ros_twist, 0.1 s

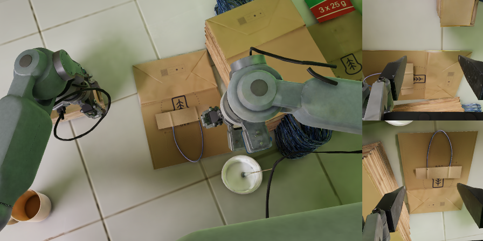R 355 -81 249, 14 9 -99, -11 99 8, 65. L 476 196 155, 10 -23 -97, 99 13 7, 63. Camera 109 51 1201, 26 -4 -96, -16 -99 0

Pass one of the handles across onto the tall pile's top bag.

right_twist: {linear: {x: 0.059, y: 0.025, z: 0.007}, angular: {x: -0.18, y: -0.25, z: 0.44}}
right_gripper: {position: 0.066}
left_twist: {linear: {x: 0.034, y: 0.126, z: 0.005}, angular: {x: -0.06, y: -0.14, z: 0.05}}
left_gripper: {position: 0.064}
